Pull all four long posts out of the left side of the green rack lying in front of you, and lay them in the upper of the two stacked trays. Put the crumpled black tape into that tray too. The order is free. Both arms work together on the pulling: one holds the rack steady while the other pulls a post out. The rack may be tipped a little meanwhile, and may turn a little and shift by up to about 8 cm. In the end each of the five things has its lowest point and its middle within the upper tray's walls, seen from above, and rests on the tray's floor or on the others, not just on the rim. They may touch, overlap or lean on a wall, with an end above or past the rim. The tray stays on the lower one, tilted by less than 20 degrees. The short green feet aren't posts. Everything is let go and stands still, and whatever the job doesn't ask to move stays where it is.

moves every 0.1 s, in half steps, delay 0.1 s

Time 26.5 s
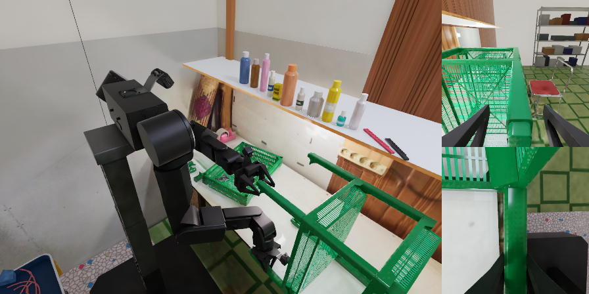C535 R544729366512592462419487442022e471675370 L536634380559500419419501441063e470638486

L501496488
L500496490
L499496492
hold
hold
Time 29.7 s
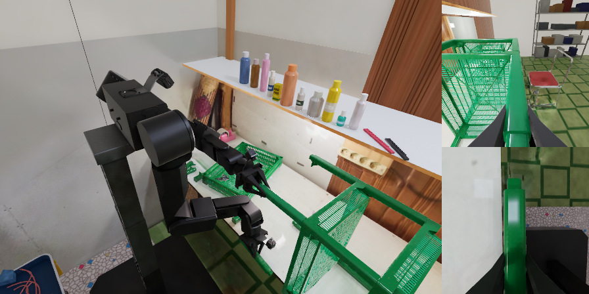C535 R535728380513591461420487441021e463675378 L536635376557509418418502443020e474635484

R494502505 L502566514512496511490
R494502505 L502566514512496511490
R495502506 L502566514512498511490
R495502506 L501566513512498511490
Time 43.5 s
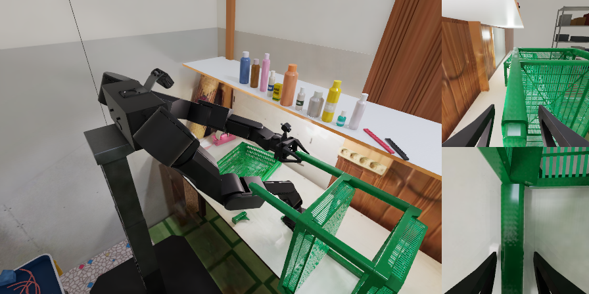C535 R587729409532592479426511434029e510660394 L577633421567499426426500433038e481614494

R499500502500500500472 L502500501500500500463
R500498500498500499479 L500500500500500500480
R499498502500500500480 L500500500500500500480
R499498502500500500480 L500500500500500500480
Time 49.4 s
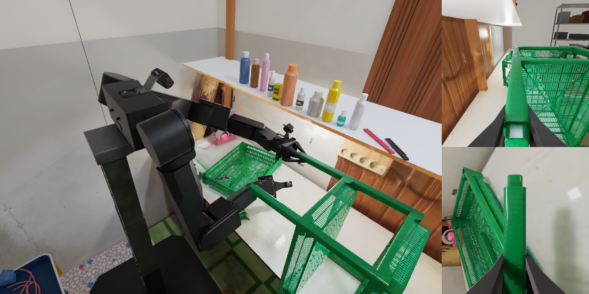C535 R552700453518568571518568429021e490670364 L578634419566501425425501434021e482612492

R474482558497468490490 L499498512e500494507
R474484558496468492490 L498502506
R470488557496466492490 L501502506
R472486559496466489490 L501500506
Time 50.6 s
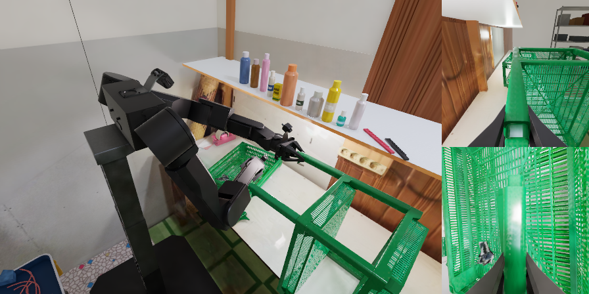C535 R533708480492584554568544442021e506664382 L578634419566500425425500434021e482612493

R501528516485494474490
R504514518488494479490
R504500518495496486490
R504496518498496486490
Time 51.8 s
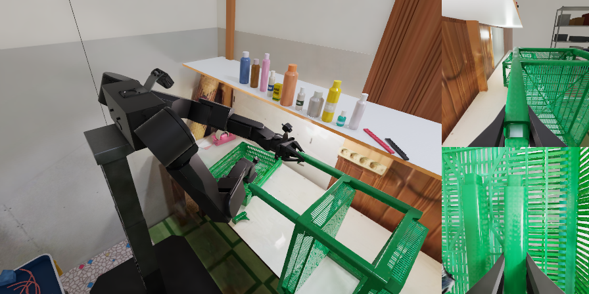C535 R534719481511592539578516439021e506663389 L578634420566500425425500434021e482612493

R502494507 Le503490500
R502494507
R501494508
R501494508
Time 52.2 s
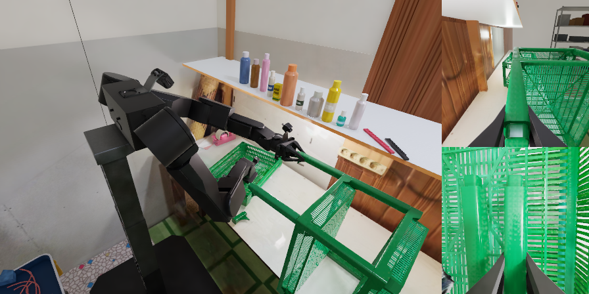C535 R534719481512592538578515439021e506663389 L578633420566500425425500434021e482611493

R500494507
R500494507
R499494504
R499496504
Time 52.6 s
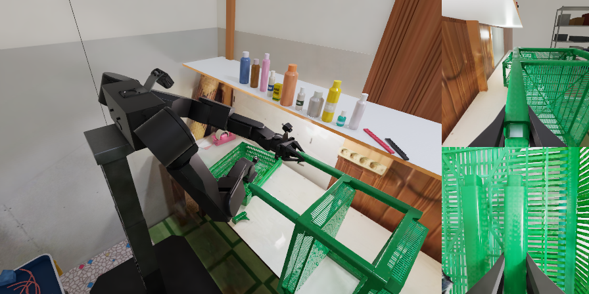C535 R534719482512592538578515440021e506663389 L578633420566500425425500434021e482611493

R500496503
R500496503
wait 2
R500496500500500500540
R500496500500500500540
R502490501502500501540
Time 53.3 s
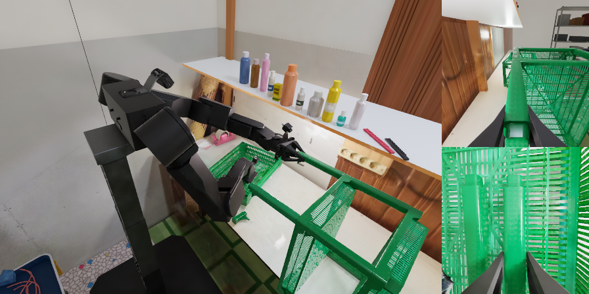C535 R534719482512592538578514440046e506663389 L578634420566500425425500434021e482611493

R502486501503500500535
R501460498513508502521
R502436491521514505510
R499424482526516505500
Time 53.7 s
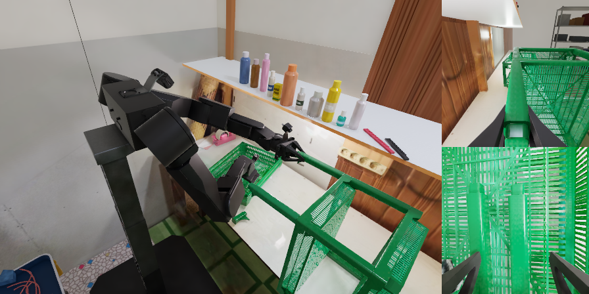C535 R533711484513589544576520438081e504664387 L578634420566500425425500434021e482611493

R504428471525518503500
R508442449520516500500
R508450439516512495500
R508472422508510489500
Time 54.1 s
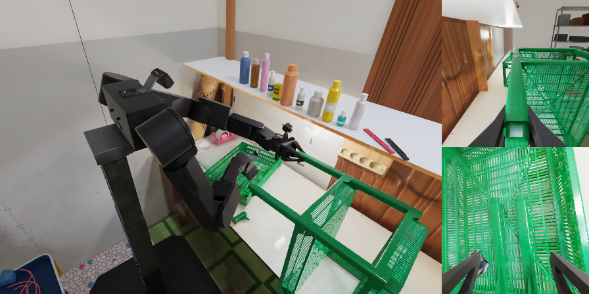C535 R532699477518582555570529434081e499667378 L578634420566500425425500434020e482611493

R507486416503508485500
R507492413500508483500
R508494414499508484500
R507494416499506484500
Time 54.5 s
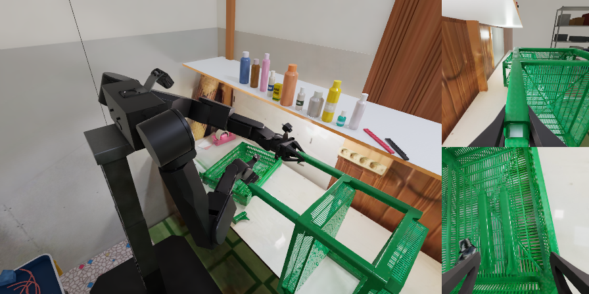C535 R531698463528578555569523431081e494669364 L578634420566500425425500434020e482611493

R511494414497506483500
R508496412497506483500
R507496413497506483500e468488422
R504496414496506485500e467486423
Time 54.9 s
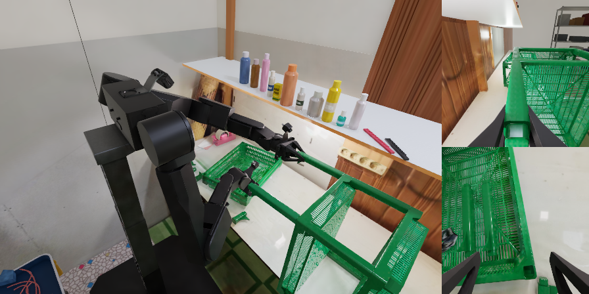C535 R532697448540575553569514429081e489667350 L578634420566500425425500434020e482611493

R506496415499506484500
R508494414499504484500
R509496410496506485500
R508492414498504486500
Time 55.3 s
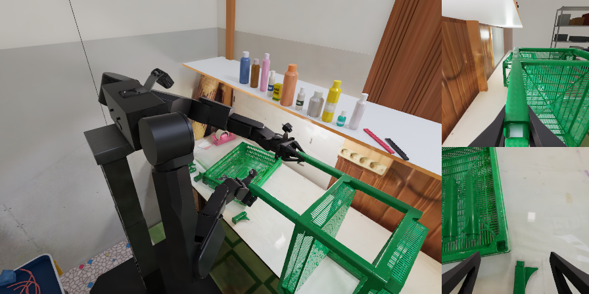C535 R532697433549570552567508426081e483664336 L578634420566500425425500434020e482611493

R504492416498504489500
R506490415497504490500
R502490417498502493500
R504488416499502494500
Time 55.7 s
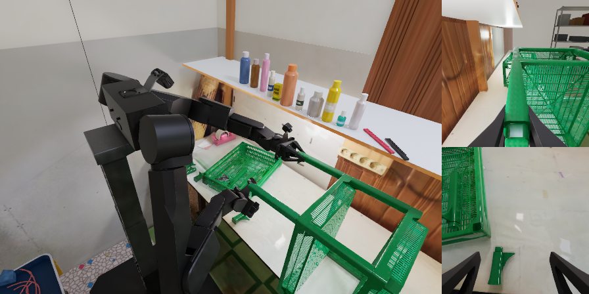C535 R532696419555566551566503425081e479657323 L578634420566500425425500434020e482611493

R504488416499502494500
R506486418
R502486420500500497500
R508482419e482436437
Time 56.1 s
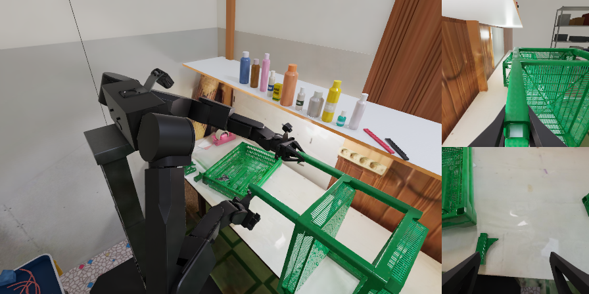C535 R532694404558564551565502424081e475647311 L578634420566500425425500434020e482611493

R503484418500500497500
R506484418
R505484419498500496500
R507484420
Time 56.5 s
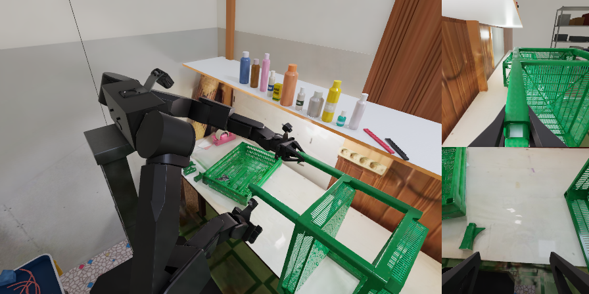C535 R531692389559562552565501424081e471634300 L578634420566500425425500434020e482611493

R503484422500500497500
R505484422
R508488419498500499500
R509488417
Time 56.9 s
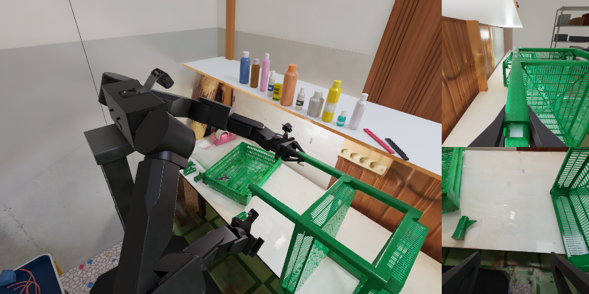C535 R530688376560558555566503425081e469621292 L578634420566500425425500434020e482611493

R510492413497502498500
R509486417
R511482418497502498500
R516468425
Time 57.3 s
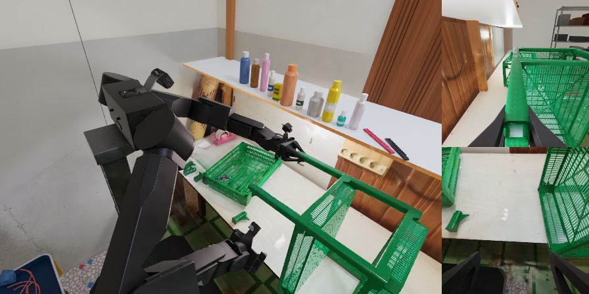C535 R530685362561557555566502425081e466607288 L578634420566500425425500434020e482611493

R518462429
R522448444e481440489
R522440454498500496500e469450492
R526430465501502496500
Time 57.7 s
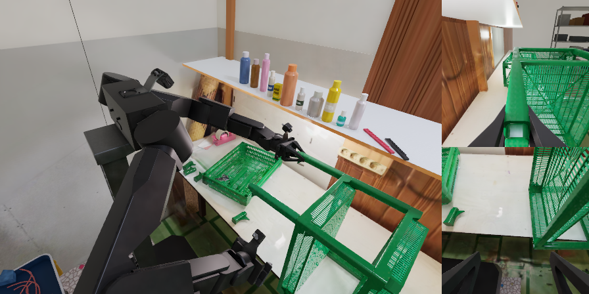C535 R533676351561557555566501425081e463595285 L578634420566500425425500434020e482611493

R517432470
R519426484e447482501
R520420493e436502505
R529412487504506491500
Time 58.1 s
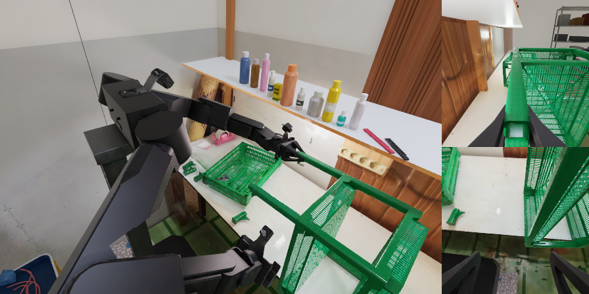C535 R535664345560559554566502425081e456588285 L578634420566500425425500434020e482611493

R526416492502502494500
R519422494e465498504
R519424494e460516508
R529414491504502491500
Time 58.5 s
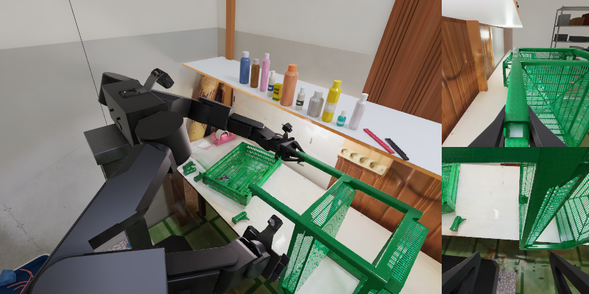C535 R538649343560559554565502424081e448586286 L578634420566500425425500434020e482611493

R523418489502500494500
R517422490e482510504
R519424491e484526505
R537414497503502492500
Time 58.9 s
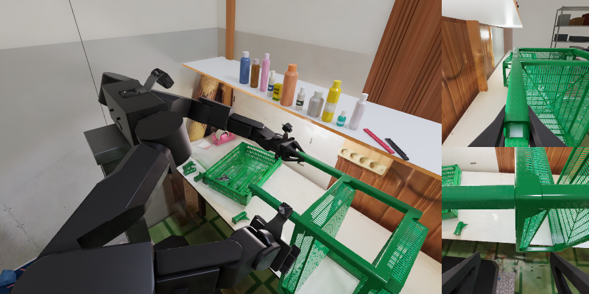C535 R541635341561558554566502425081e445587286 L578634420566500425425500434020e482611493

R537424500497500500500
R545440516490496507500e557506490
R556448532488494509500e580524489
R569448548494496505500
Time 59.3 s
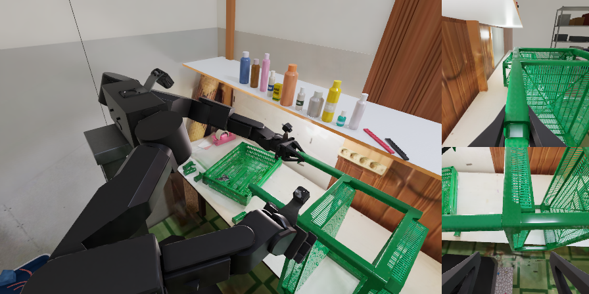C535 R548625341557565550564502424081e451587285 L578634420566500425425500434020e482611493

R567464547487496511500
R561480552487494515500e617500499
R560486549487496515500e617510507
R568484555492496511500
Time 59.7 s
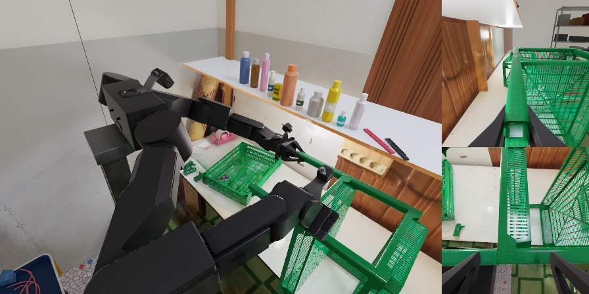C535 R560620349551575543564500423081e471587285 L578634420566500425425500434020e482611493

R561500555487494515500
R558514553488496516500
R554522552489498514500e602474530
R550534547491498513500e591478532
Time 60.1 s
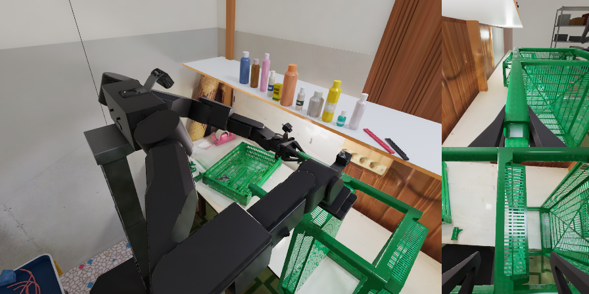C535 R571623358542584536565500424081e491583289 L578634420566500425425500434020e482611493

R550532547494498508500
R541540535495498506500
R530542527
R520542517
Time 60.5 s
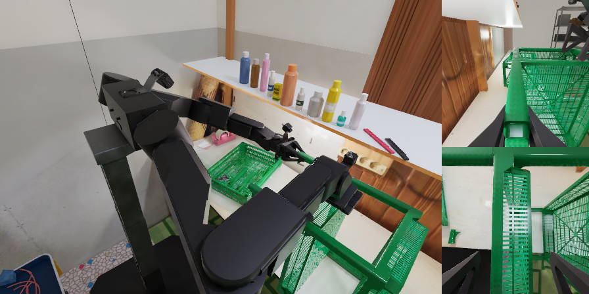C535 R579630365540585535566500425081e503580294 L578634420566500425425500434020e482611493

R512526511
R509518514
R511518516
R508524516
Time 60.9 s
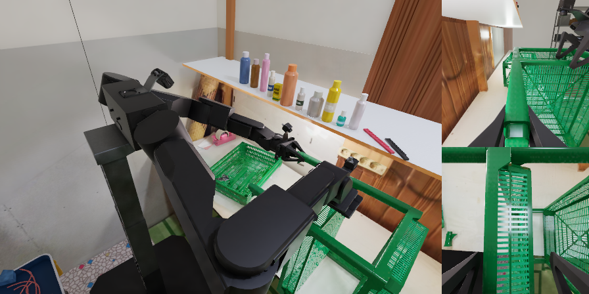C535 R581634367539585534566500425081e507578296 L578634420566500425425500434020e482611493

R507520515
R506516512
R506514512
R508516513
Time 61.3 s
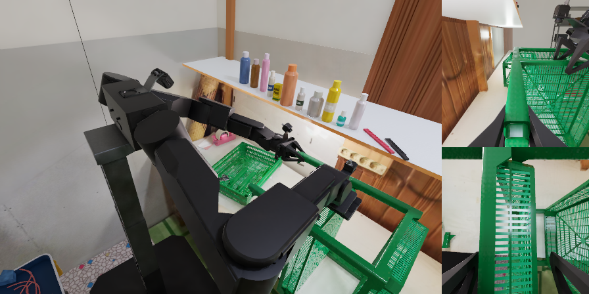C535 R582637368539585534566500425081e510577298 L578634420566500425425500434020e482611493

R508516513
R504510511
R501504508
R501502508
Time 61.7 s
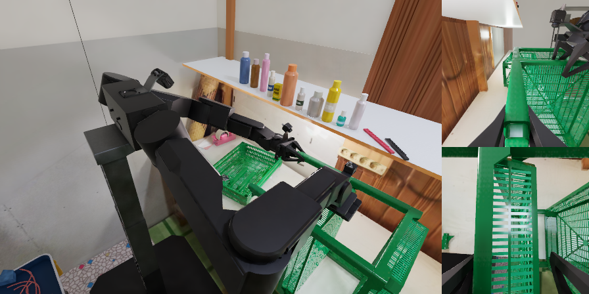C535 R583639368539586534566500425081e511576299 L578634420566500425425500434020e482611493

R501502508
R501502508
R501502508
R501502506
R499502504
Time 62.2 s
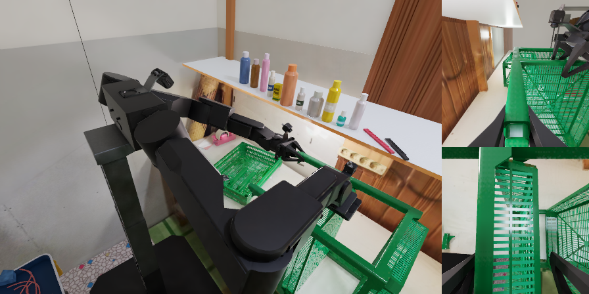C535 R583639369538586534566500425081e512576299 L578634420566500425425500434020e482611493

hold
hold
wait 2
R500500500500500500460
R500500500500500500460
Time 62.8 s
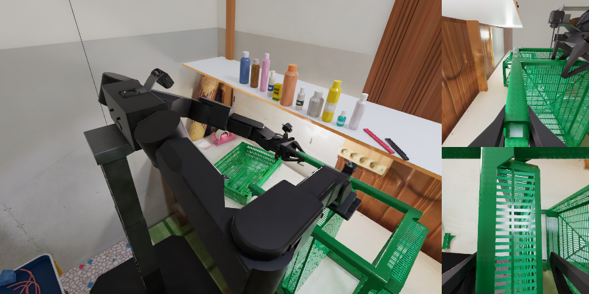C535 R583639369538586534566501425068e512576300 L578634420566500425425500434020e482611493

R500500500500500500460
R502500497500502500460
R502500497500502500460
R502500497500502500460
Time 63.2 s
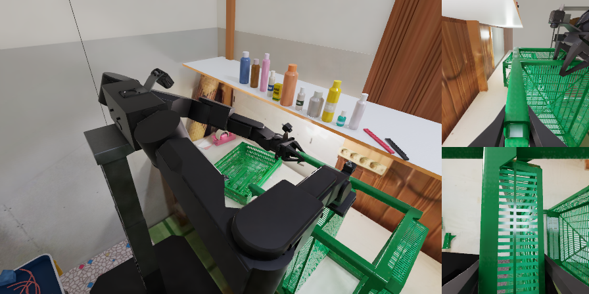C535 R583639370538586534566501425056e512576300 L578634420567500425425500433020e482611493

R509500487 L485500517
R519500477 L471500533
R528500466498506499490 L462502549
R538500451498514499490 L463502557
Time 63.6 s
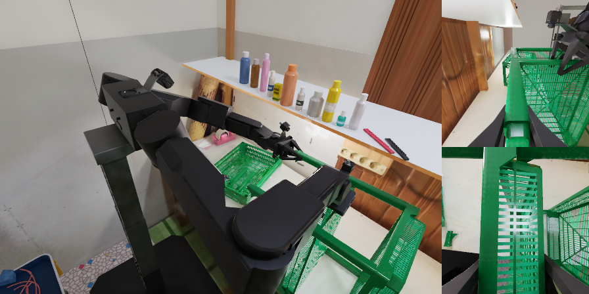C535 R582639372535586537571502429056e513576300 L574633422566500425425501434021e480611497

R549502434498518499490 L464506558
R557502420497524498490 L469508559
R564504410497530498490 L475510564
R564504406495534496490 L484512558
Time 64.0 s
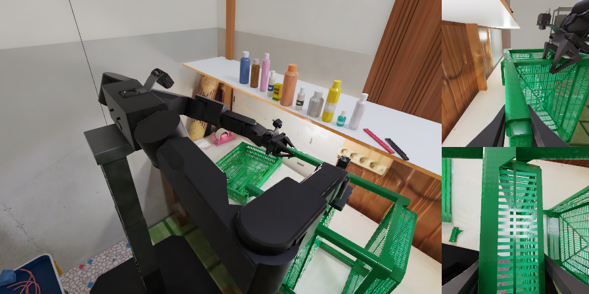C535 R582638374533586540574503433056e514575301 L568632426565499424424501435023e475612504

R562506406495532496490 L489512552
R515504459498508499490 L488502509498500499480
R500498497 L483496490497504498480
R501498496 L482500497497504500480
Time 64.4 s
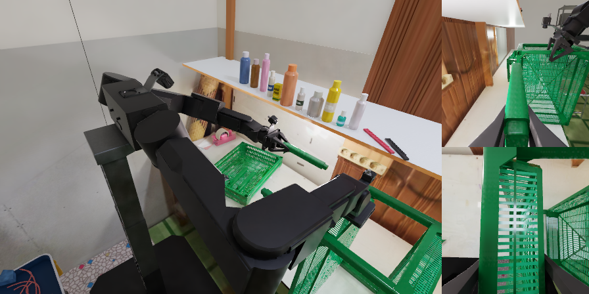C535 R591639361540586532562500422056e513576300 L567633434567499426426501433020e471612510

R502498494 L486504509
R505498494 L488504513
R505498494 L488502503
R502500494 L491502496
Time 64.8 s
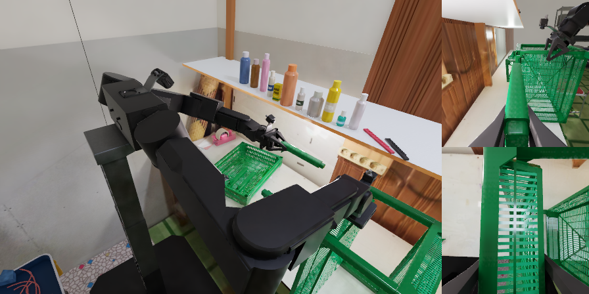C535 R592639360539586533563501423056e513576300 L565633437567500426426501433020e470612511

R502500494 L493502492
R499500494 L496502495
R500500493 L496502495
R501500496 L496502495
L496502495
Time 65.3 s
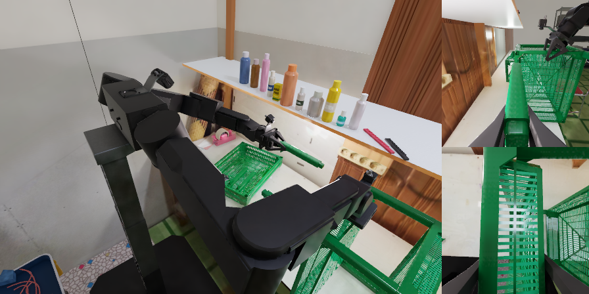C535 R592639360539586533563501423056e513576300 L564633436567499426426501433020e470612512

R501500496 L498500496
R501500496
R501500496
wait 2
L486518519500486503490
L472534539500472507490
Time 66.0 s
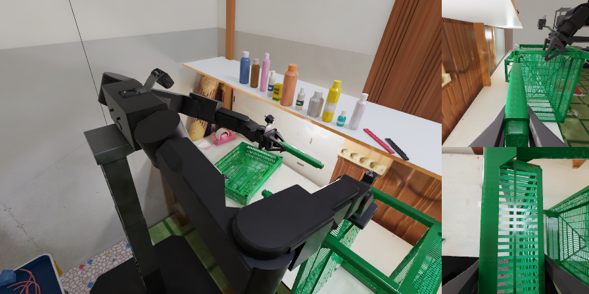C535 R592639360539586533563501423056e513576300 L565634438571500429429501429020e467615513

L450548548497470510490
L451544543498472509490
R501500498 L455530534500474507490
R502500501500502500490 L458528534500472507490
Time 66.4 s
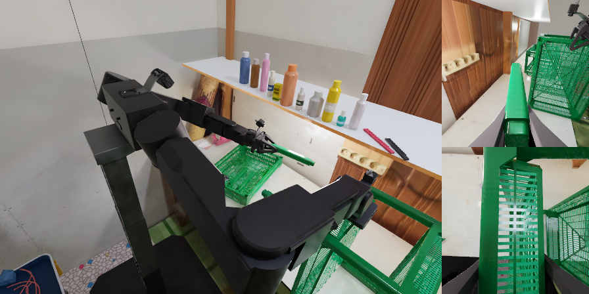C535 R592639360539586533564501423056e513576300 L558644449586506449449495414020e456623519

R501500506 L458532541500472507490
R502500511500502500490 L456536542498472509490
R499500514 L461534546501470508490
R497500520502500501490 L462532544500470507490
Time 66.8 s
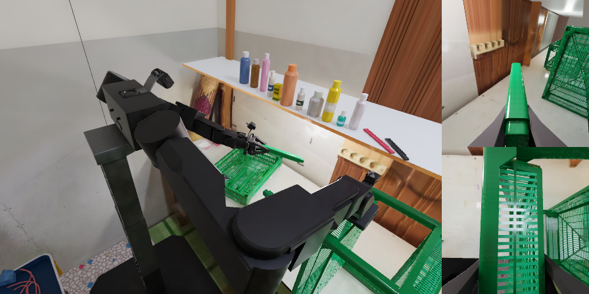C535 R593639359541586531561500421056e513576300 L550652460595513471472492404020e447630521

R499500524 L464532543500470507490
R497498528 L462534544501470508490
R496500529500498503490 L463534547501470508490
R496498532 L464534548498470509490
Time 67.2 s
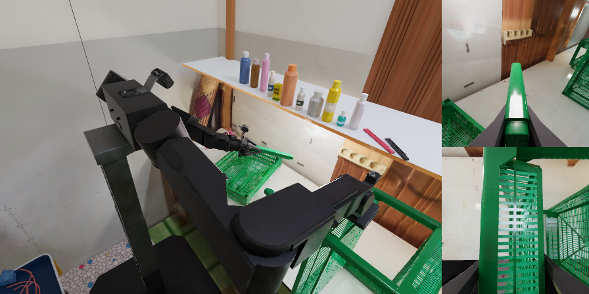C535 R594639360541586530559500419056e514575301 L544659471598519494496490401020e440637521

R495500531 L466536549500470510490
R495498531502496501490 L468536551501468508490
R493498532 L466534549501468508490
R492500534502496501490 L467536548501468508490
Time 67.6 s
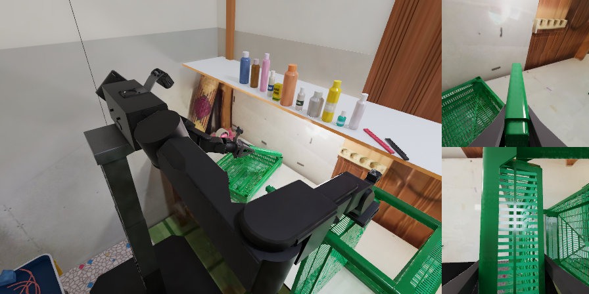C535 R595639361542586529558500418056e516575302 L537668482595527518521491403020e436642519

R494500535 L468534546501470508490
R493500537502496501490 L470534547500468507490
R493500537 L471536546501468508490
R491500536 L473538547501468508490
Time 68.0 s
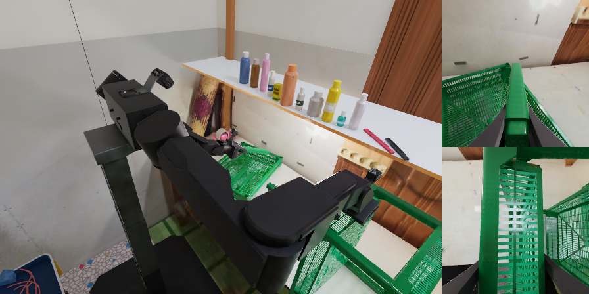C535 R596639363542586528556499417056e517574303 L528675494585533540545493411020e432647516

R491500536502496501490 L478538541501470508490
R491500536 L478540541500468507490
R491500536 L486552532500472507490
R489500534 L495564521500474507490
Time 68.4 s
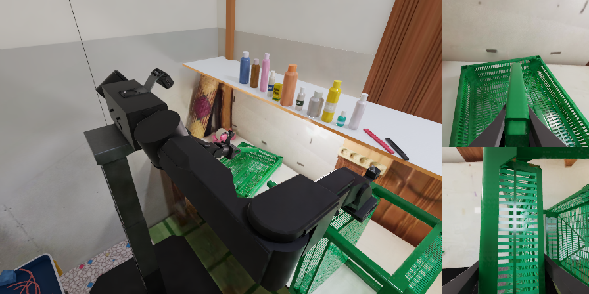C535 R596639365543586528555499417056e518574304 L523683504573537558563496423020e431651511

R489500532 L503574510498478509490
R489500529502494501490 L508580503498482509490
R488500526 L507576500493486512490e512530447
R488500526503494502490 L501570498488490516490e512520459
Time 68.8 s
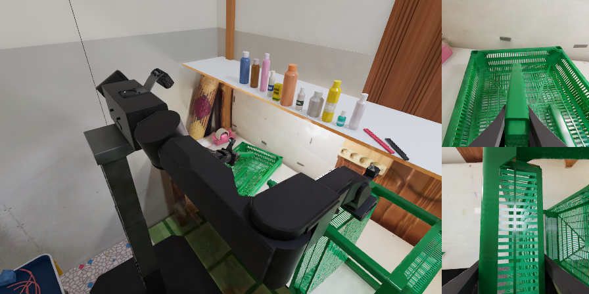C535 R596639366543586528555499416056e519573305 L523698506562544565573499432020e432657503

R489500524502494504490 L503544500493494510490
R489500524 L502534494488496513490
R490498520 L501534488481498516490
R489498514 L501532488483500517490
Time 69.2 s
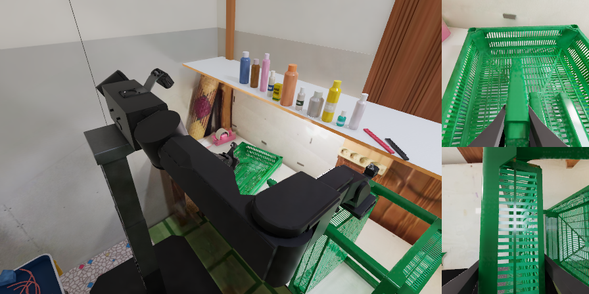C535 R596639368542586528556500417056e520573305 L522706506556555562575498434021e433658500

R494498508 L502520494491500513490
R496500505 L502516497493500510490
R496500505 L502518494490500510490
R498500503 L499520494489500512490
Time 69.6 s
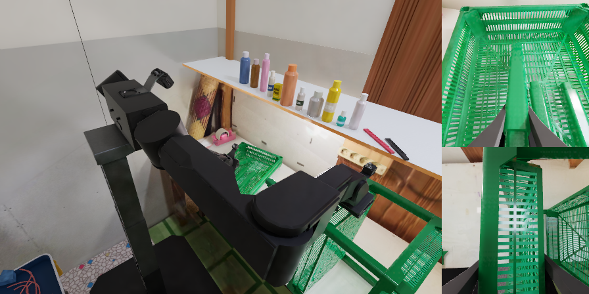C535 R595639368542586529556500417056e520573305 L522709505552563558575499434021e435657501

L499520494490500510490
L499520494492500511490
L500518497492502511490
L502512497495502506490
